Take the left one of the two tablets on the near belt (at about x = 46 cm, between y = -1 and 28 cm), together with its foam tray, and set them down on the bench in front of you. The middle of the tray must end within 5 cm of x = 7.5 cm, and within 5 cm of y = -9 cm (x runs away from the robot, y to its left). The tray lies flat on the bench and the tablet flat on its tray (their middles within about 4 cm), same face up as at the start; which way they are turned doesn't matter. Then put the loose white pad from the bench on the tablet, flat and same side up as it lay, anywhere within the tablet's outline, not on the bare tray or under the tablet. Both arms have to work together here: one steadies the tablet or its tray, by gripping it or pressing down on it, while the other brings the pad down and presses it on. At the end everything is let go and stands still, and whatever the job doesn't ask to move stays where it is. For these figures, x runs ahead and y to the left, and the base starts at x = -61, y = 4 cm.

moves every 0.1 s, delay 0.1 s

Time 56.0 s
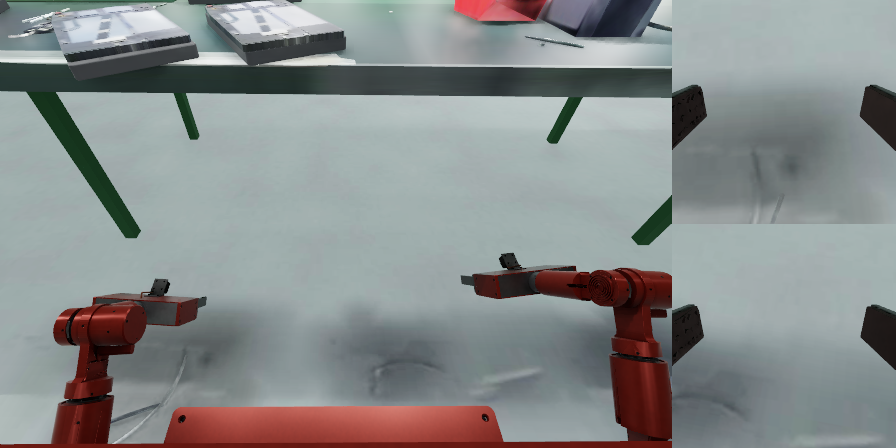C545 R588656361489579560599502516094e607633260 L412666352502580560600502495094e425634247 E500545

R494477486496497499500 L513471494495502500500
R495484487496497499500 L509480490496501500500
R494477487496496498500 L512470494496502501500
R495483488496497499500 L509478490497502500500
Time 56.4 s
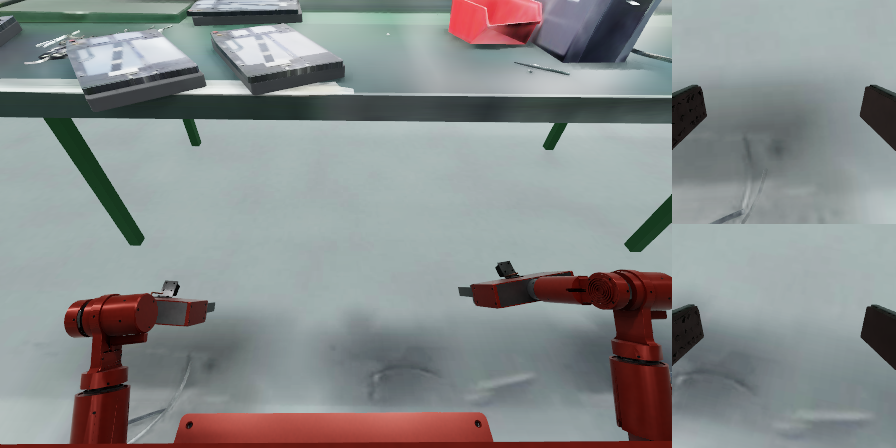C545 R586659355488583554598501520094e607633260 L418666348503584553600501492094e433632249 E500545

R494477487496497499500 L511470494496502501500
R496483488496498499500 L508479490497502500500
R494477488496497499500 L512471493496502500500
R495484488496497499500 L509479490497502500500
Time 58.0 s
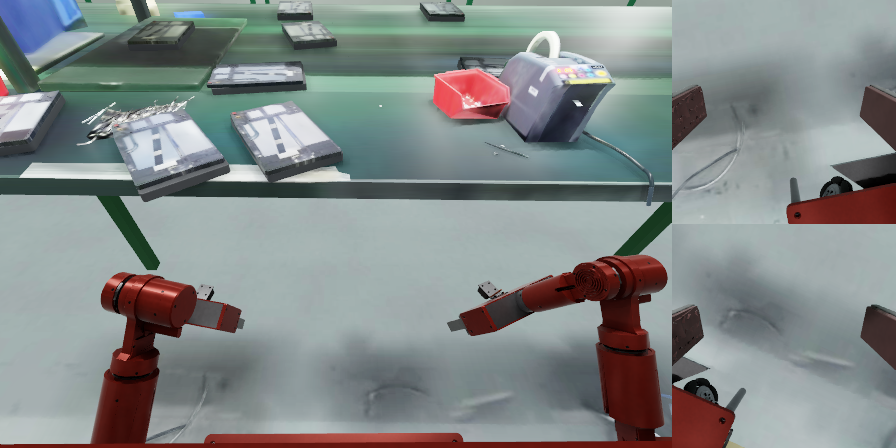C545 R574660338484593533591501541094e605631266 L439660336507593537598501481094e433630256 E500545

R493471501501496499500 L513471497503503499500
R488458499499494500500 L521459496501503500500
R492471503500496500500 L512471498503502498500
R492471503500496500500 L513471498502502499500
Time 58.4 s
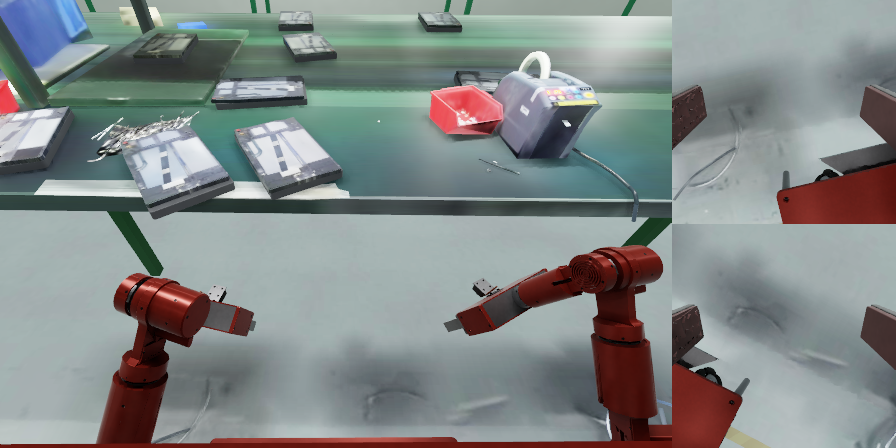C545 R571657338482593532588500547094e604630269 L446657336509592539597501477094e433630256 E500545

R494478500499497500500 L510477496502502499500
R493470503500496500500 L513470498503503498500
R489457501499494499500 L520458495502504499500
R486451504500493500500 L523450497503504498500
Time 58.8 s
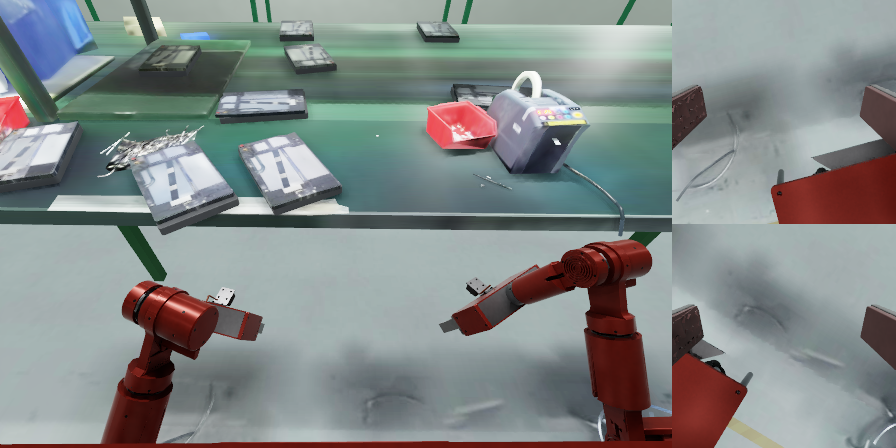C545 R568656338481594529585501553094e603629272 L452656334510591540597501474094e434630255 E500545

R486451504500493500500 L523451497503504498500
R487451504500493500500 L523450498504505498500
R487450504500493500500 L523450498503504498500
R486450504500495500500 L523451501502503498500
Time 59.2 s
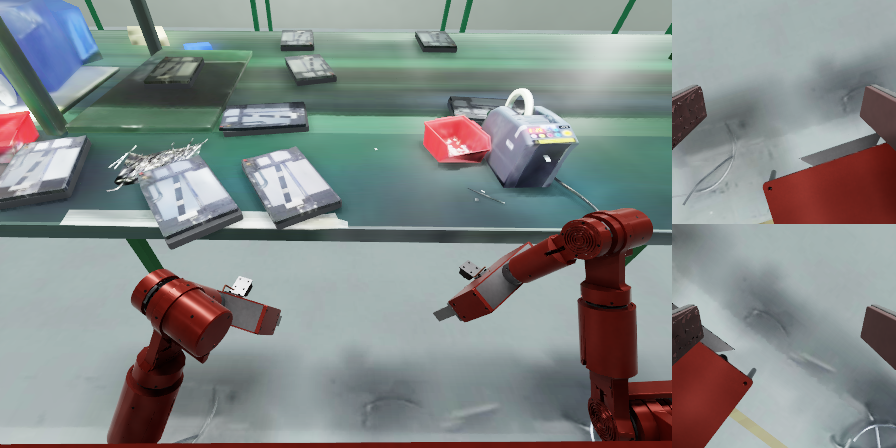C545 R562645340478594527579501562094e599624282 L462645334513590542595501469094e435628264 E500545

R486451504 L523451504
R487452504 L523452507
R487452504 L523452509
R487452504 L523451510
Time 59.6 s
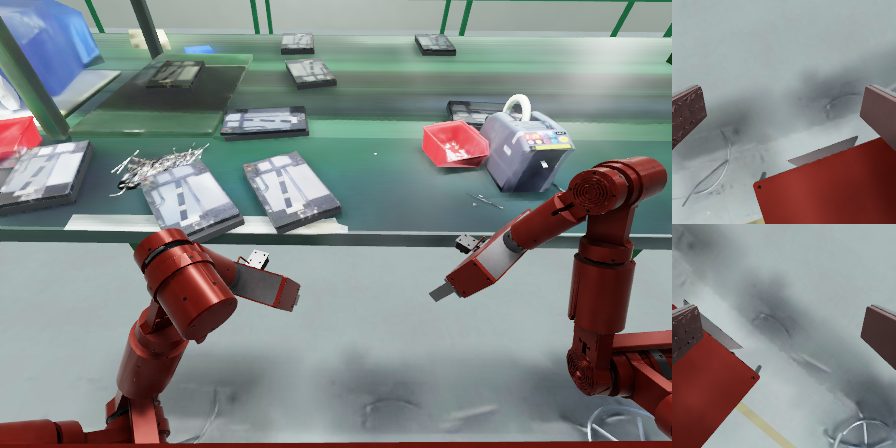C545 R556627341477594526576501565094e592612295 L472627336516589543595499468094e435616282 E500545

R487453504 L522451510
R485455512499503499500 L519456517502500498500
R484456519498506499500 L515460523502499495500
R489471516499505499500 L508474517501499496500
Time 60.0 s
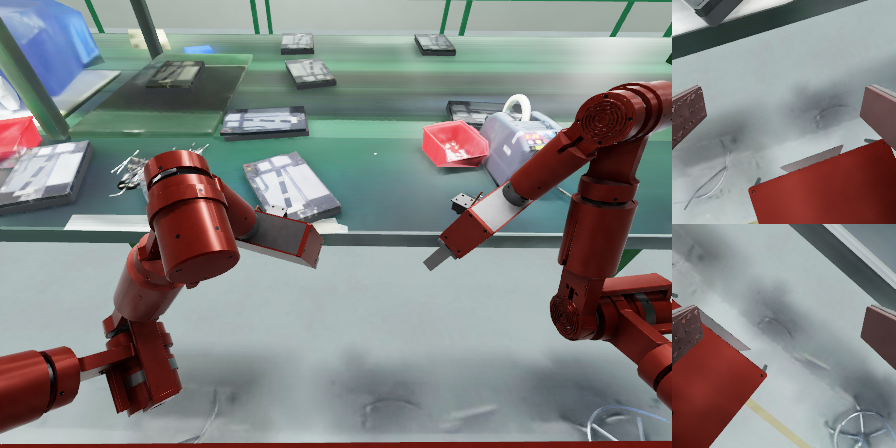C545 R550607345479594525578501562094e584597306 L481607342517588545595498468094e434598301 E500545

R494485512500503499500 L503488511501499497500e487484512
R496490510499504499500 L502493509500499497500e482487512
R495490508499504500500e458489490 L500493510501499498500
R494491508499504500500e480486494 L501493510501499497500
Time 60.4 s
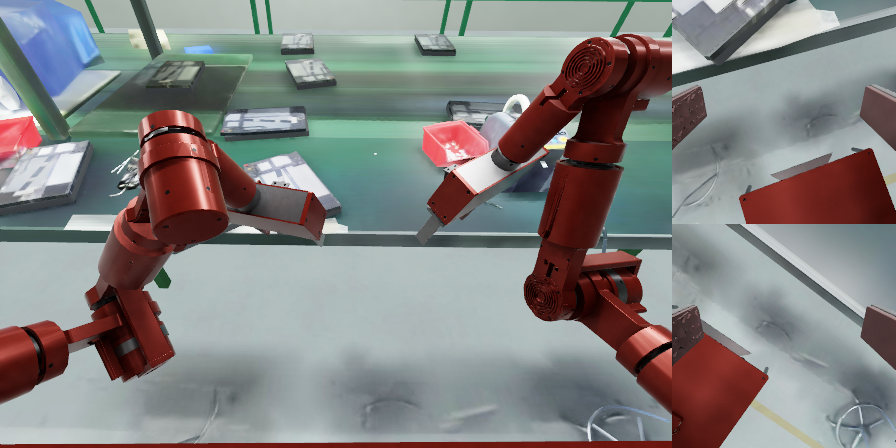C545 R547600351482595526582500557094e573588308 L483602347521586546595493469094e430590306 E500545

R493491509498504500500e501484500 L502493509500499497500e481485505
R496489510499503499500 L501492509500499497500e479481506
R497491508499503499500 L500493508
R497491508499503500500 L500493508500499498500
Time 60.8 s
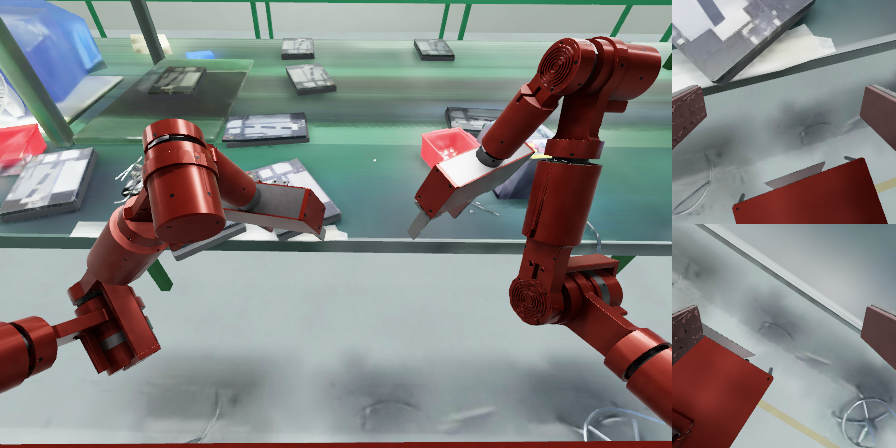C545 R545602355484596525585501553094e567587306 L483604351524585547595489471094e424591308 E500545

R494491508499504500500 L501493509500499497500
R495489509499504499500 L501492509501499497500e484484502
R496490509499504499500 L501492509501499497500e483483502
R496489510499504500500e505481502 L500492510500499498500
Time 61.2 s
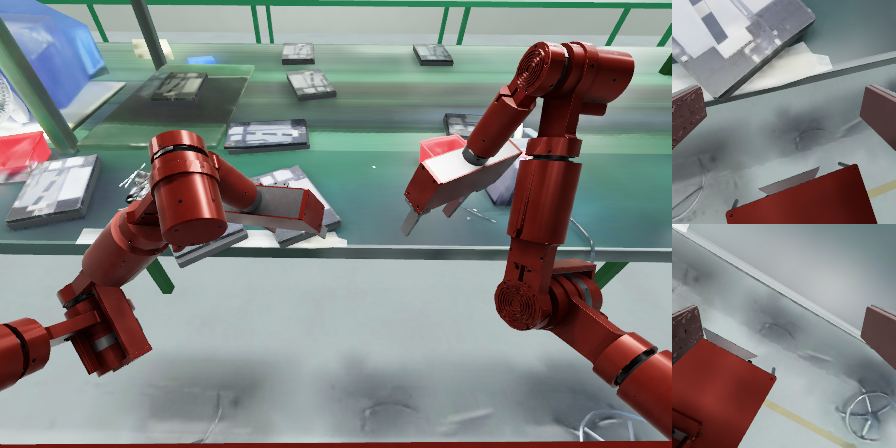C545 R543605358486596524588501548094e561586304 L484608355527583548595485472094e420593308 E500545

R496489510499503500500e507480503 L501492510500499498500
R497489510499503499500 L501492509500499497500
R496491508499503499500 L501493507
R495494509500504502500 L501496509501499497500
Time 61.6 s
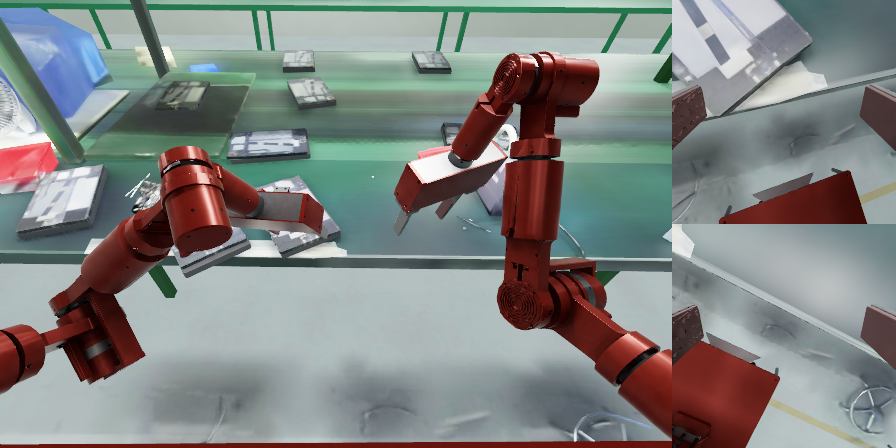C545 R541610362488597523590501544094e562587304 L485613359530582549595482473094e416597307 E500545

R494496512501505505500 L501498512501498495500
R494498512502505505500e498498499 L501500512500498495500
R496498508501504503500e501499501 L501499508500499496500
R497503505503502506500 L501502505501499497500
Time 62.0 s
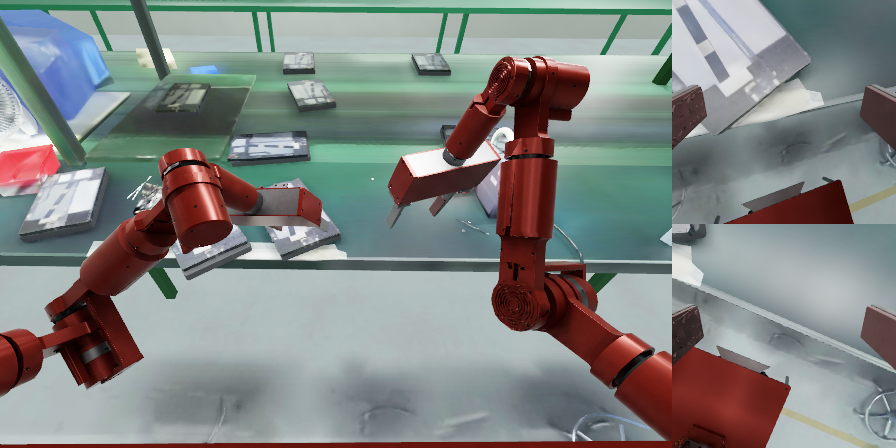C545 R539610367484595526593505537094e560587303 L485614364534580550594476476094e414598306 E500545

R497508505505502510500 L501505505501499497500
R498510503504502510500e514523495 L501505504500499497500
R499509502504502508500e518522496 L501504503500499497500
R500508503504502507500 L501505503500499497500e492503498
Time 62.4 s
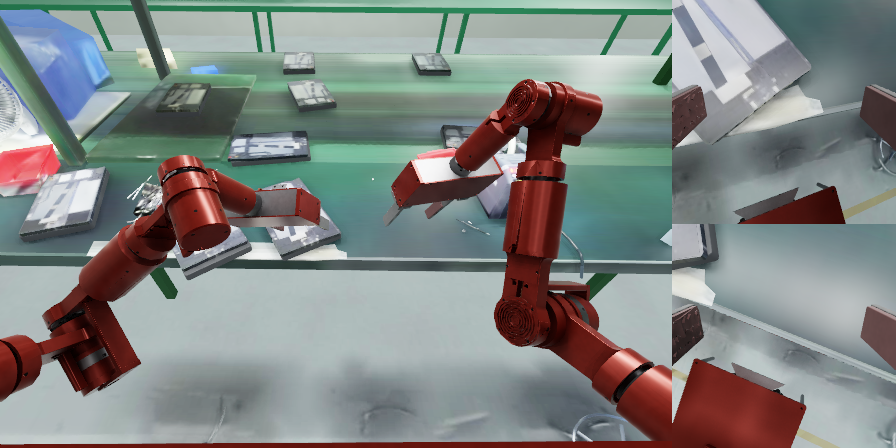C545 R537613369473591532592515535094e563593301 L485616366536578551593472477094e412601305 E500545

R499508502503502507500 L500505503500499498500e492502498
R499507502503502506500 L500504502501499498500
R499506502502501505500e515514497 L501504502
R499505501502501505500e519513498 L500503502500500499500
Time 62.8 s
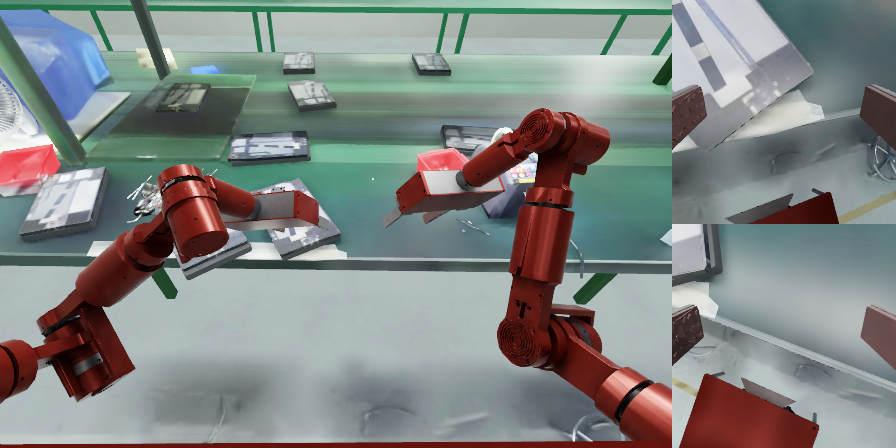C545 R537616370465586538591523533094e565600297 L485618367538576553592469478094e410603303 E500545

R500504502503501504500 L500503502500499498500
R500505502502501504500 L501503501
R500505501502501504500 L500503501
R500504501502501503500e513510496 L500502501500500499500
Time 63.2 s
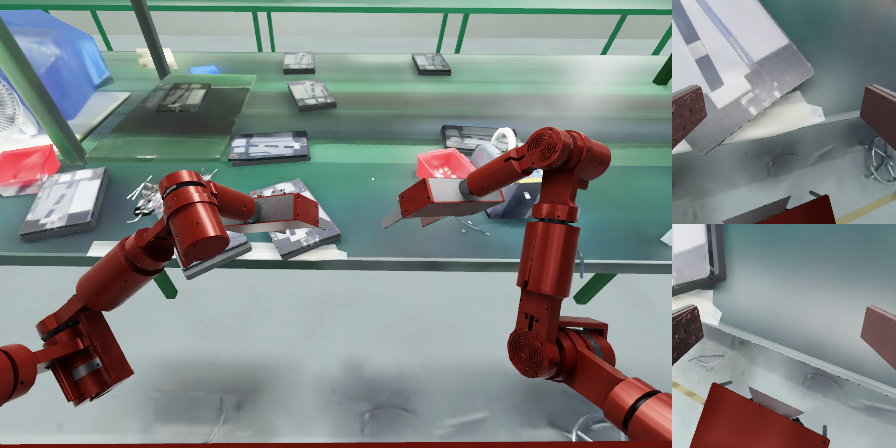C545 R537618371460582541590528533094e570605296 L485619368539575553592467478094e410604302 E500545

R499503501501501503500e516509498 L501502501
R501503501502501503500 L501502502500499498500
R500503501502501503500 L500502502
R499504501501500503500 L500502501
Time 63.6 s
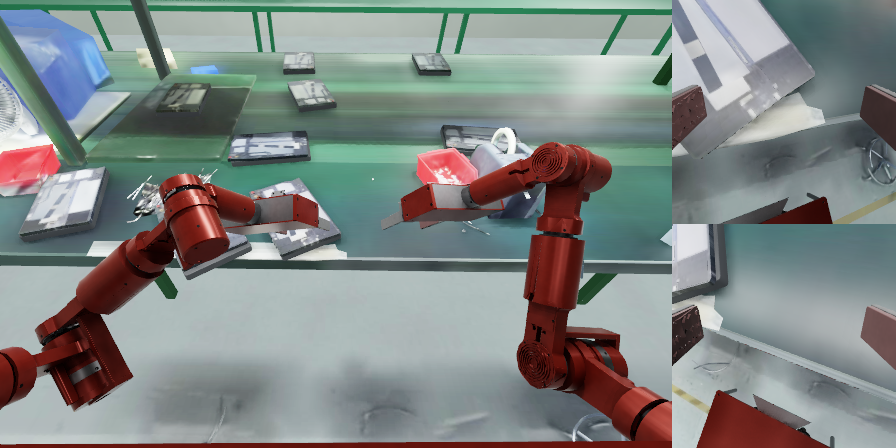C545 R536620371457579544589531532094e574609294 L486620368540574553591465479094e409605302 E500545

R500503502502500504500e511508496 L500502501500500499500
R500503502502501504500e513509495 L500502501
R500504501501501503500 L500503501500500499500
R500503501502501503500 L501502501501499498500
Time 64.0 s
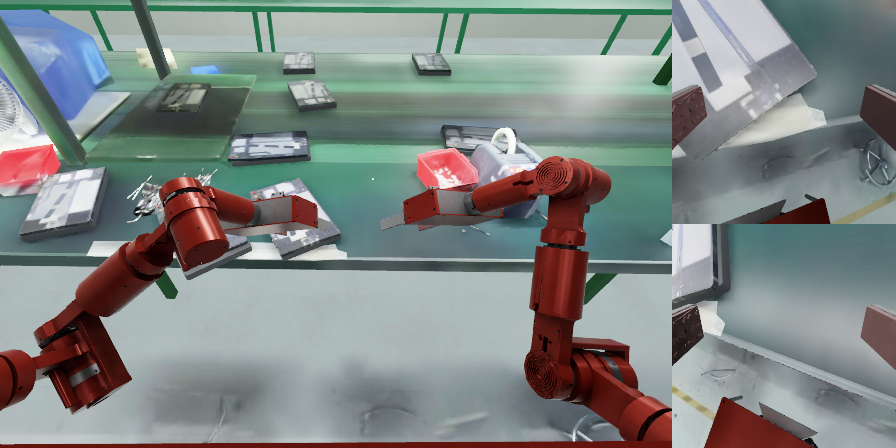C545 R536621372453575546588535533094e577613292 L486621369541574554591464479094e409606301 E500545

R500503501502501503500 L501502501
R500502500
Re507501501
Re507500501
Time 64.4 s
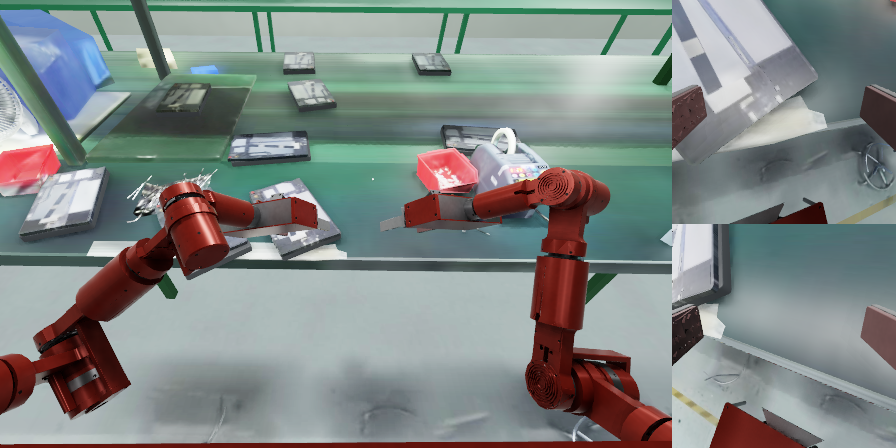C545 R536623372451573548587538532094e577615289 L486622369542573555591463480094e408607300 E500545

hold
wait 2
B504502500
B509504500
B513506501
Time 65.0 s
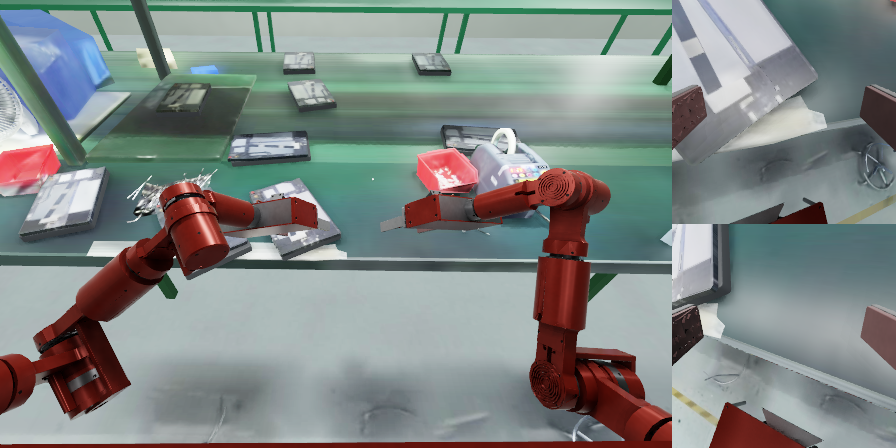C545 R536623372451573548587537532094e579615290 L486622369542573555591463480094e408607300 E500545

B516507501
B517508501
B517508501
B517508501
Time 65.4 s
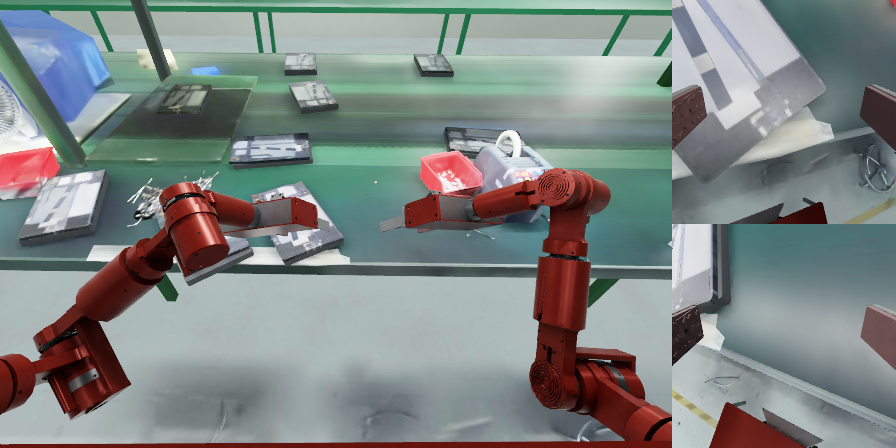C545 R536623372451573548587537532094e579615290 L486622369542573555591463480094e408607300 E500545

B517508502
B516508502
B516508502
B516508501
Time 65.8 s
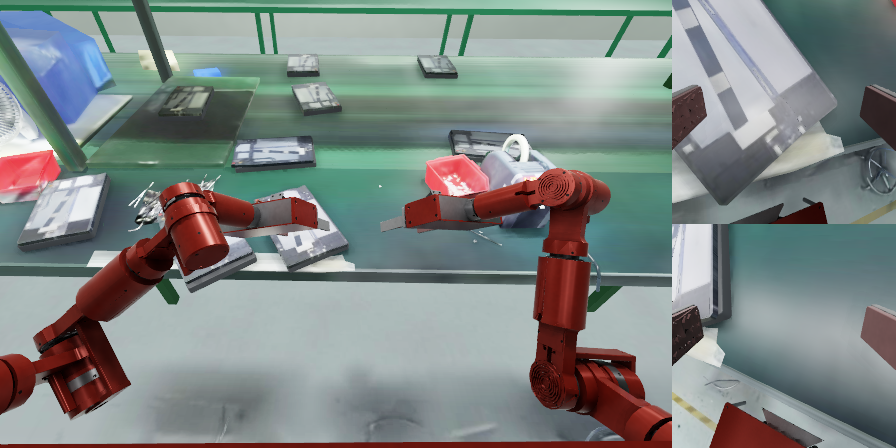C545 R536623372451573548587538532094e579615290 L486622369542573555591463480094e408607300 E500545

B516507501
B517507501
B517508502
B517508502
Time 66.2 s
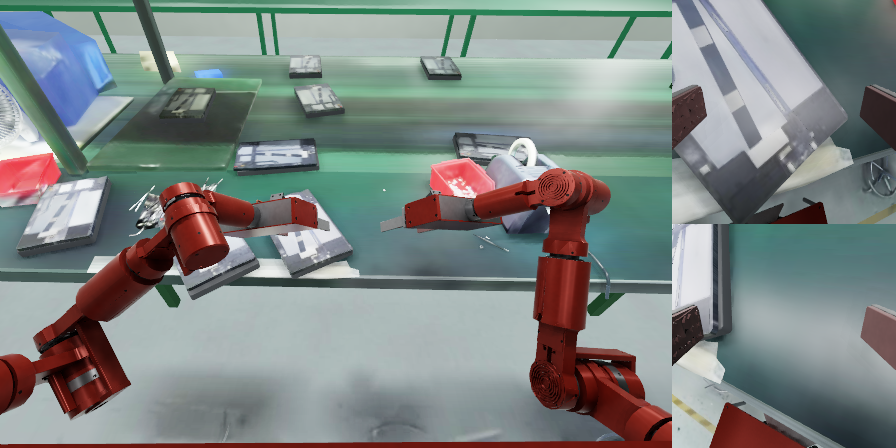C545 R536623372451573548587538532094e579615290 L486622369542573555591463480094e408607300 E500545

B517508502
B517508501
B516508501
B516508502
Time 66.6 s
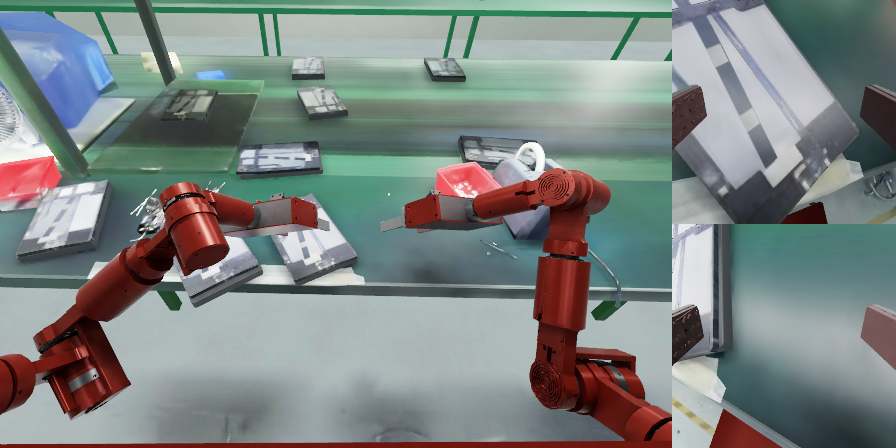C545 R536623372451573548587538532094e579615290 L486622369542573555591463480094e408607300 E500545

B516508502
B516508502
B517508501
B517508501
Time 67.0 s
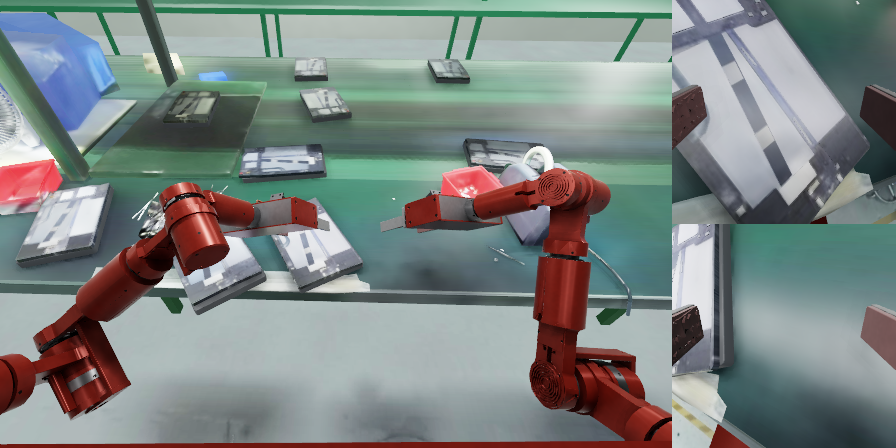C545 R536623372451573548587538532094e579615290 L486622369542573555591463480094e408607300 E500545

B517508501
B517508502
B517508502
B516507502
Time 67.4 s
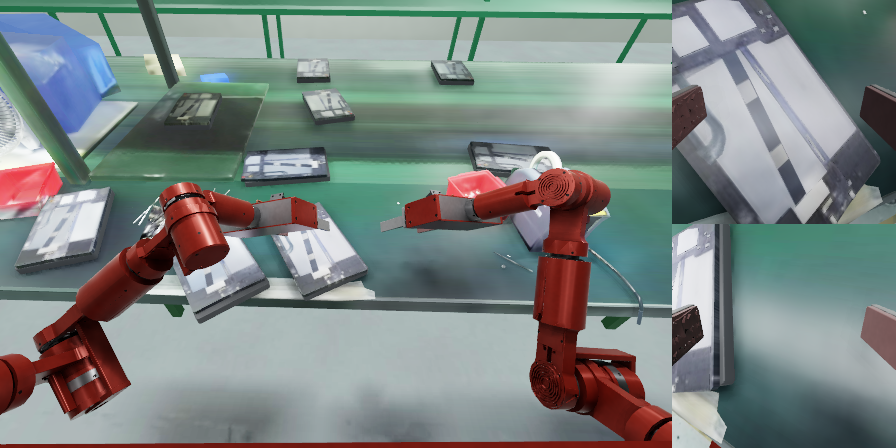C545 R536623372451573548587538532094e579615289 L486622369542573555591463480094e408607300 E500545

B516507502
B516507501
B516508501
B517508501
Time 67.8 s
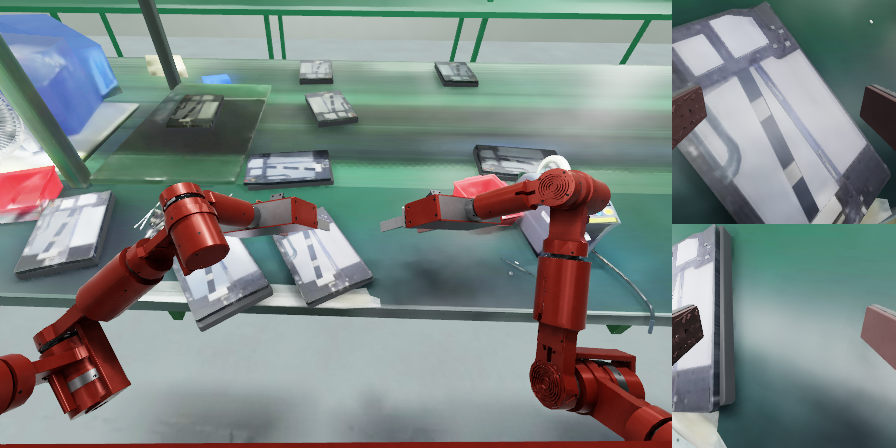C545 R536623372451573548587538532094e579615290 L486622369542573555591463480094e408607300 E500545

B517508502
B517508502
B517508502
B516508501
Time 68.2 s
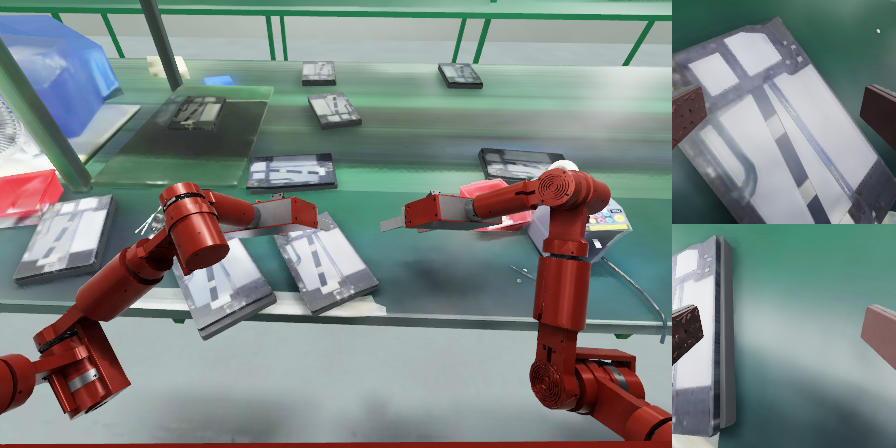C545 R536623372451573548587538532094e579615289 L486622369542573555591463480094e408607300 E500545

B516508501
B516508501
B517508502
B517508502
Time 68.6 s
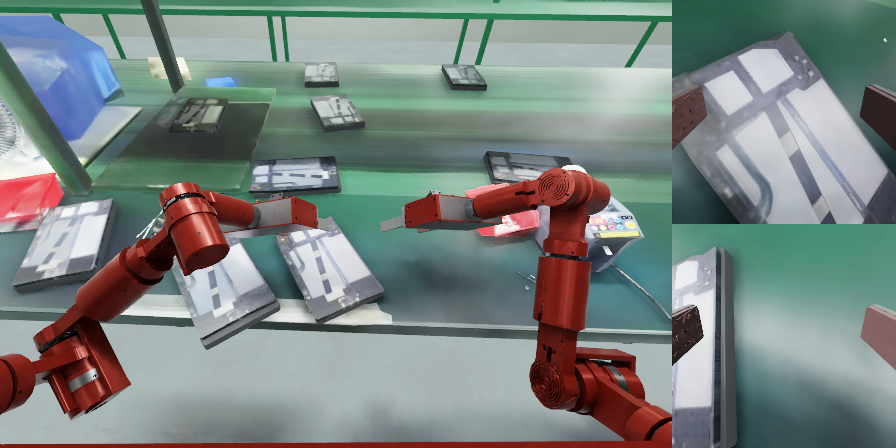C545 R536623372451573548587538532094e579615290 L486622369542573555591463480094e408607300 E500545

B517508502
B517508502
B516508501
B516508501
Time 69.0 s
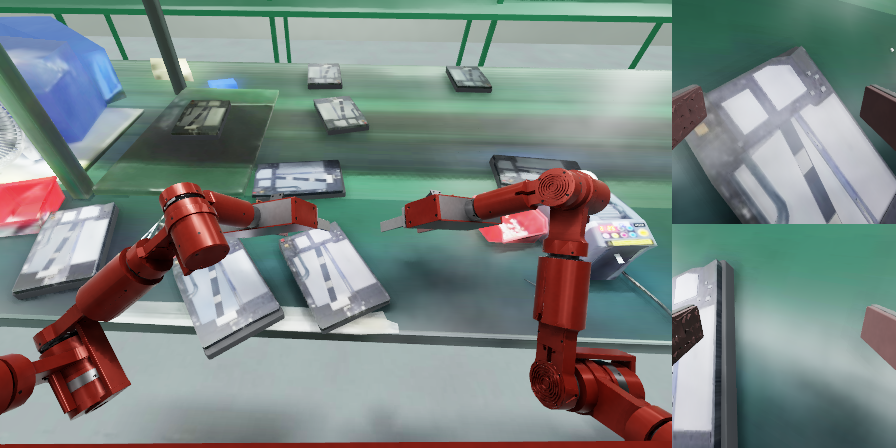C545 R536623372451573548587538532094e579615289 L486622369542573555591463480094e408607300 E500545

B516508501
B517507502
B517507502
B517508502
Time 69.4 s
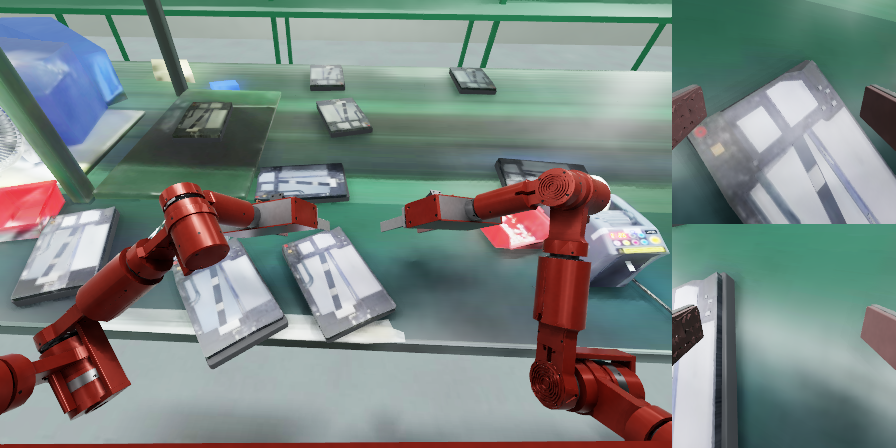C545 R536623372451573548587538532094e579615289 L486622369542573555591463480094e408607300 E500545

B517508502
B517508501
B517508501
B516508501
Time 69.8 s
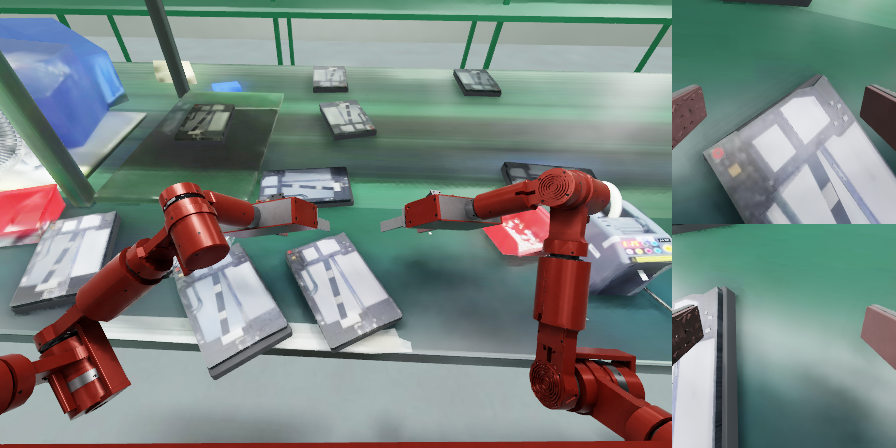C545 R536623372451573548587538532094e579615290 L486622369542573555591463480094e408607300 E500545

B516508502
B516508502
B516508502
B517508501
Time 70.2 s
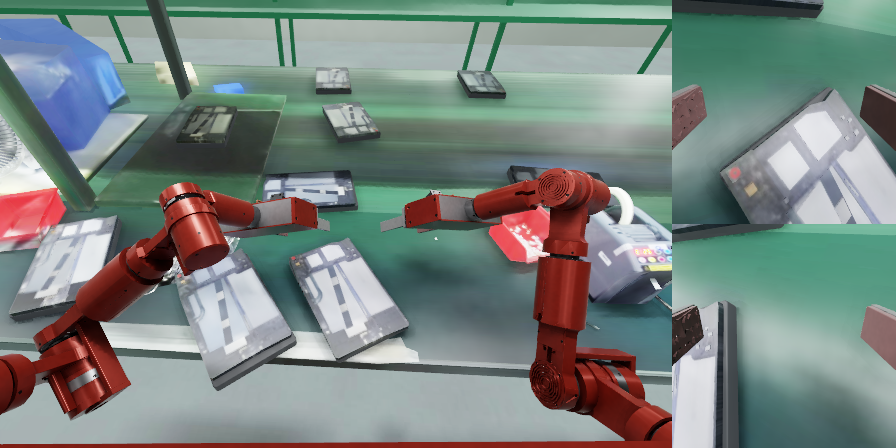C545 R536623372451573548587538532094e579615290 L486622369542573555591463480094e408607300 E500545

B517508501
B517507501
B517507502
B516507502
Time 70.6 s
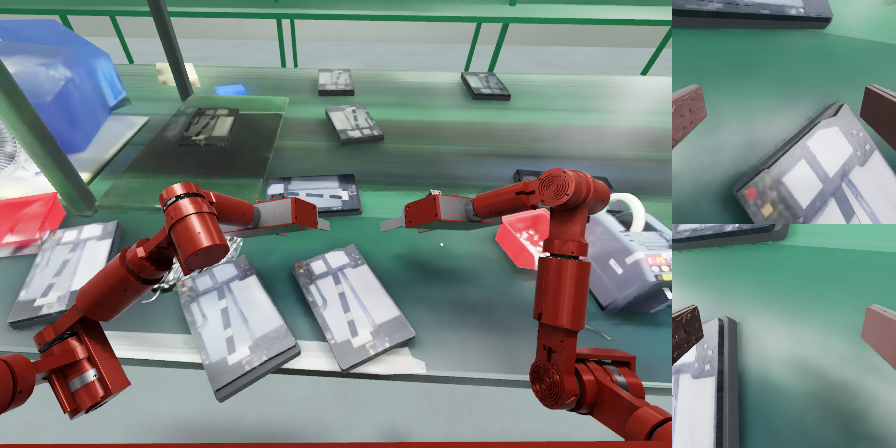C545 R536623372451573548587538532094e579615289 L486622369542573555591463480094e408607300 E500545

B516508502
B516508501
B517508501
B517508502
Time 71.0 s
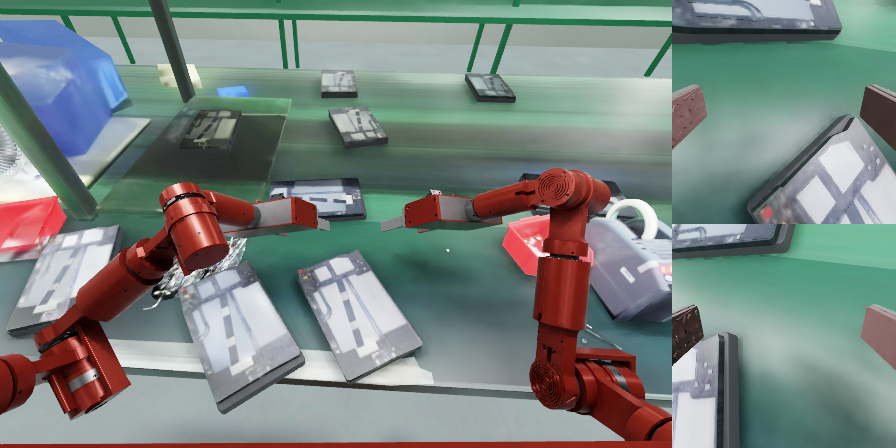C545 R536623372451573548587538532094e579615290 L486622369542573555591463480094e408607300 E500545

B517508502
B517508502
B516508502
B516508501
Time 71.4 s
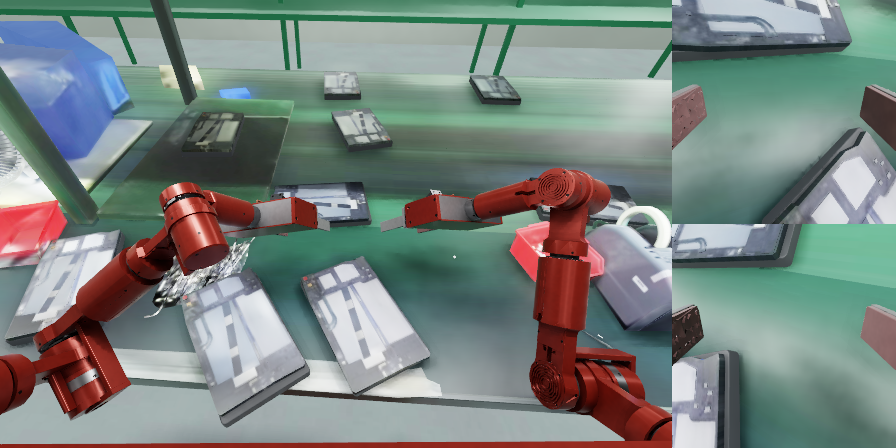C545 R536623372451573548587538532094e579615289 L486622369542573555591463480094e408607300 E500545

B516508501
B517508501
B517508501
B517508502
